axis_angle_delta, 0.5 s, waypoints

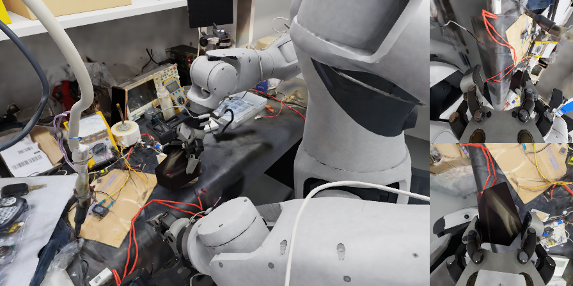R 314 221 101, 15 46 -87, 95 -32 0, 91. L 201 410 97, 72 -10 -69, 68 -9 73, 79. Camera -42 604 562, 42 -67 -61, -85 -53 0

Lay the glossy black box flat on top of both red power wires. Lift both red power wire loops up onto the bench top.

right position: 0.1 7.6 -0.1; rotation: 0.32 -0.12 0.94 0.6; gripper: 5.0
left position: 0.0 0.0 0.0; rotation: 0.05 0.58 0.81 0.1; gripper: 8.0
